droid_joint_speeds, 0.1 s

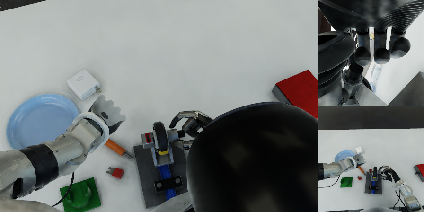R joints 17 -16 17 -17 -10 -3 13, 237 -18 99, 6 99 -8, -100 6 0, 30, tips -6 -69 136, -7 -113 134, 5 -76 88, 19 -80 85, 30 -85 75. L joints -72 64 -104 -19 28 20 -11, 305 121 61, 11 26 -96, 66 -74 -13, 23, tips -2 78 134, -4 114 134, 7 79 84, 22 81 85, 36 82 77. Camera -32 94 714, 48 -14 -86, -27 -96 0

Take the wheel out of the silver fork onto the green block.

[0.01, -0.11, -0.14, 0.15, 0.20, -0.25, 0.09, 0.59, 0.000, 0.000, 0.000, 0.000, 0.000, 0.000, 0.000, 0.000, 0.000, 0.000, 0.000, 0.000, 0.000, 0.000, 0.000, -0.78, -0.05, 0.21, 1.10, -0.52, -2.06, 0.16, 0.68, 0.000, 0.000, 0.000, 0.000, 0.000, 0.000, 0.000, 0.000, 0.000, 0.000, 0.000, 0.000, 0.000, 0.000, 0.000]
